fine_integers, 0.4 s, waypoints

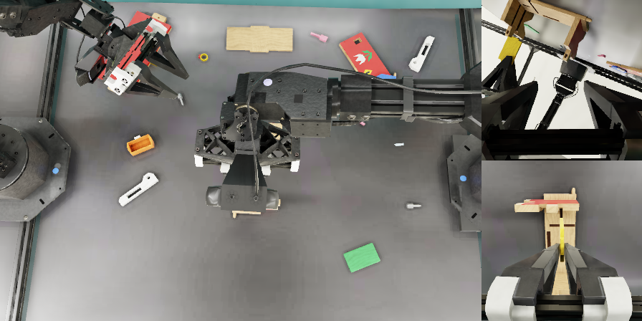R -23 20 136, -25 1 -97, 2 100 0, 3. L 138 151 127, -44 -76 -48, 88 -24 -42, 49. Camera -173 14 812, 25 2 -97, 3 -100 -1
-2273,2003,13622,-350,-28932,-38,299,13795,15073,12725,17778,17385,-14202,4851

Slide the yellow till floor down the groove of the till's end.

-2737,1987,12386,-489,-28930,-55,0,13780,15083,12712,17772,17391,-14219,4910
